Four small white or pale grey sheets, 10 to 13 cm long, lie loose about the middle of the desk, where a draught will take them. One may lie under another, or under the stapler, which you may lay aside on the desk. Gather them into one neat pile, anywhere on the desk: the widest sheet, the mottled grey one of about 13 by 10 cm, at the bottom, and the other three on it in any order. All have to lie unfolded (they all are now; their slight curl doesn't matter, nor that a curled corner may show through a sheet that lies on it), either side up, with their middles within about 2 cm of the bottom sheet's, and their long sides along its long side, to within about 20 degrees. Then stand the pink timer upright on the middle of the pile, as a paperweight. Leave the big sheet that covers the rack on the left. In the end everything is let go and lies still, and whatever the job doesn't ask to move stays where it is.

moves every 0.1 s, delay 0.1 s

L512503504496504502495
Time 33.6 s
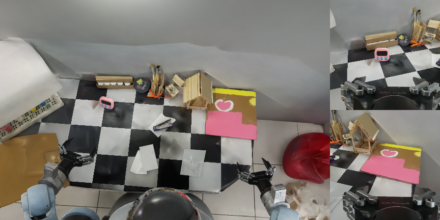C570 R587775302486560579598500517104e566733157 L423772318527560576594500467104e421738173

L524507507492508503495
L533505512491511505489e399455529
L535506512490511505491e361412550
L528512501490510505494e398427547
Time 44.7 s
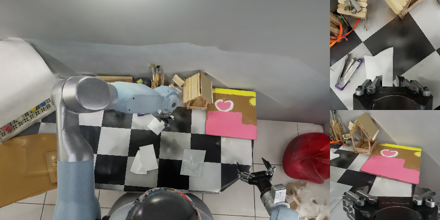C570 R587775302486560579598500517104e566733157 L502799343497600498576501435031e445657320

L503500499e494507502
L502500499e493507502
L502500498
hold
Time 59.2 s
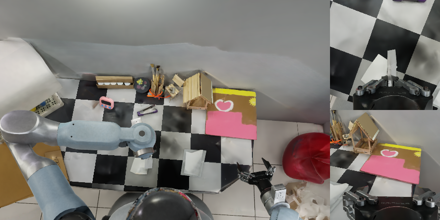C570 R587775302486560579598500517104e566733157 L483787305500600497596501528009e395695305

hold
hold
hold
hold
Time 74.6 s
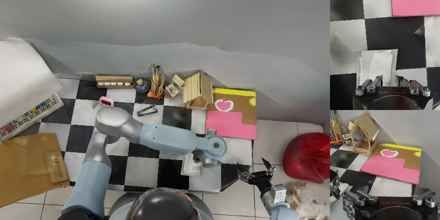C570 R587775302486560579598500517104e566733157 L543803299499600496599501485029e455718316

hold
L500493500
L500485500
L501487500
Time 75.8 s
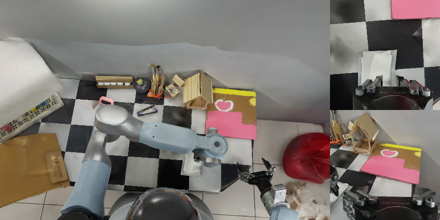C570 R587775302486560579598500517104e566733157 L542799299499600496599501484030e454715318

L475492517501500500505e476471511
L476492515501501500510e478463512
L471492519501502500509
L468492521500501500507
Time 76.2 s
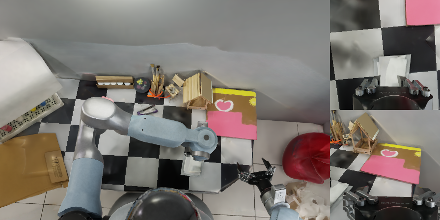C570 R587775302486560579598500517104e566733157 L532796305499600497599501483041e445706321

L480494512e480480503
L481494512501501499509e482478502
L473494517501501500509
L467494520500500501506
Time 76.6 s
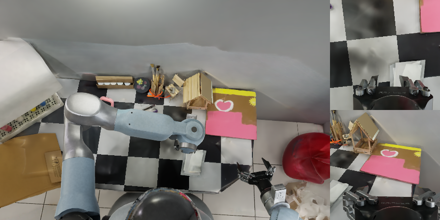C570 R587775302486560579598500517104e566733157 L522793312499600497598500482049e435699322

L480495512
L481495511500501500509
L475494514500502499509
L469494520501500499507
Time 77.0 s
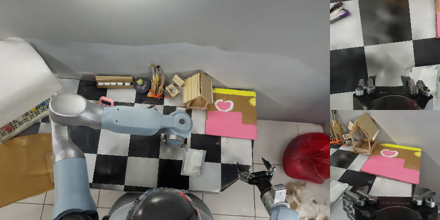C570 R587775302486560579598500517104e566733157 L511792317498600496598501480057e424696320

L481496513
L481496513500501500510
L475495516500502500509
L468495521500500500506
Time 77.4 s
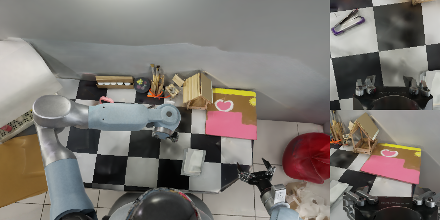C570 R587775302486560579598500517104e566733157 L501790323498600497598501479066e415693317

L479497513e484485494
L479498513501500500510e485483494
L474497516501501500510
L467496521500500500507
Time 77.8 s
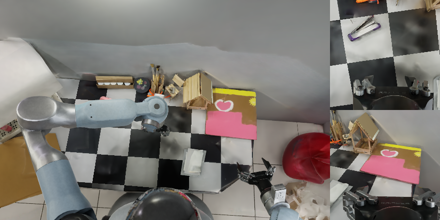C570 R587775302486560579598500517104e566733157 L491788329499600497598501478075e406688314

L479497514
L478498515501500500509e488487493
L474499517501502500509e486484491
L465498522501500501506
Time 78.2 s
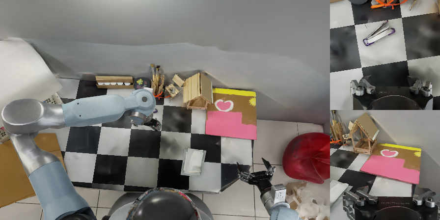C570 R587775302486560579598500517104e566733157 L481787335499600496597500477083e399685310

L477498515
L478499515500500500507
L474499517500501500507e490488492
L466499523501500500505e488485490
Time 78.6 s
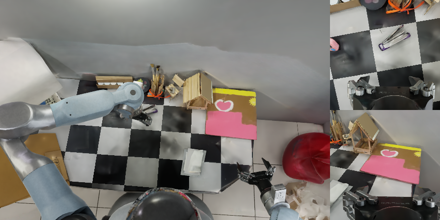C570 R587775302486560579598500517104e566733157 L471787341499600496597500476090e394681306

L476498516
L476500515
L473501517
L460498525501500503500e535424504
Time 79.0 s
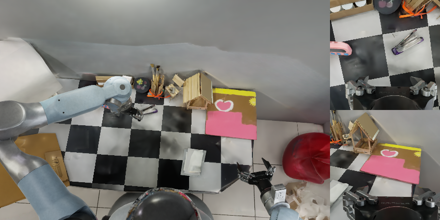C570 R587775302486560579598500517104e566733157 L463787346501600496597498475093e393671303

L469498518501500503500e527451503
L468499518502500503500
L469502518501501501500
L466501520e532471504
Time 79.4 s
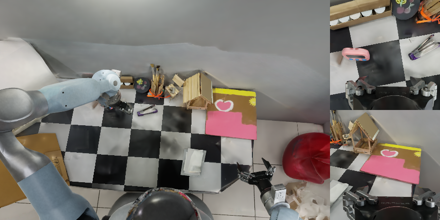C570 R587775302486560579598500517104e566733157 L451788353500600497597499474093e403652305

L473500516e525480504
L476501514
L481502512
L484503510500501500500e513496504
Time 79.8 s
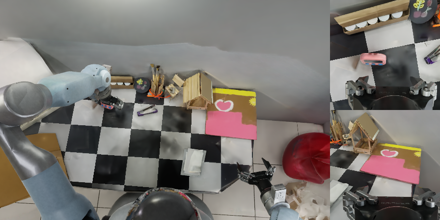C570 R587775302486560579598500517104e566733157 L442788359499600497596500474093e411645306

L486503507e517494505
L487501508
L490501507
L492501505e515496504
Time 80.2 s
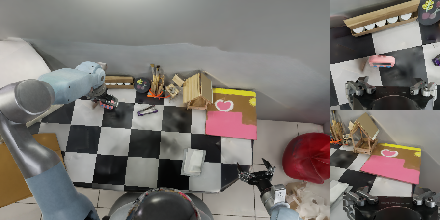C570 R587775302486560579598500517104e566733157 L437789361499600497596500473093e415644307

L493502503e520494505
L491500505
L493500505
L494501504e514497504
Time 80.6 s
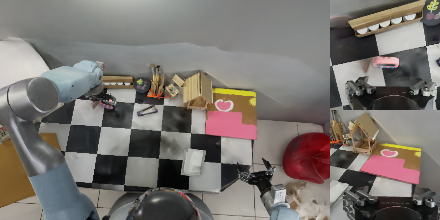C570 R587775302486560579598500517104e566733157 L435789363499600497596500473093e419642308

L497501502e515497504
L497500501
L499499502
hold
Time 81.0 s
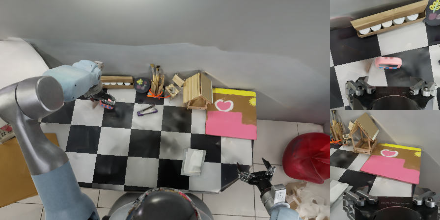C570 R587775302486560579598500517104e566733157 L434790363498600497596501472093e422642309

hold
hold
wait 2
L502503507
L503506513
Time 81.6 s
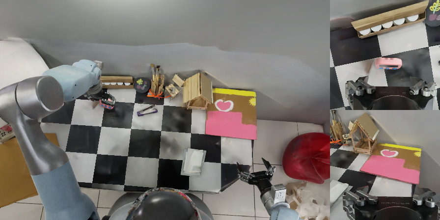C570 R587775302486560579598500517104e566733157 L433790364499600497596501473093e423642309

L504516513
L504524511e515520514
L503524505499501500494e514518512
L500519502500501501494
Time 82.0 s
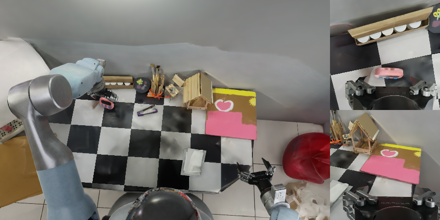C570 R587775302486560579598500517104e566733157 L435796368499600497596500473093e426648313

L498512501500500501492
L499508499499500500495
L500504500500500500466
L500502499500501500468
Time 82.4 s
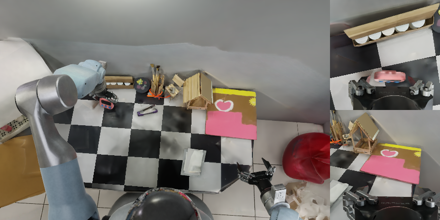C570 R587775302486560579598500517104e566733157 L435800369499600497596500472081e427651315

L500501499500501500477
L501502498500500500487
L500502498500500500487
L500502498499500500487
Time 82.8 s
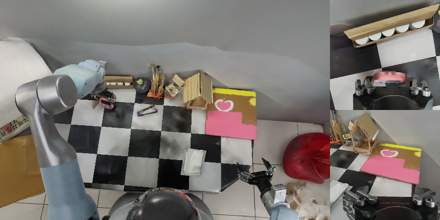C570 R587775302486560579598500517104e566733157 L435800369499600498596501472067e427651315

L501496498
L501491498
L505483497
L508479496
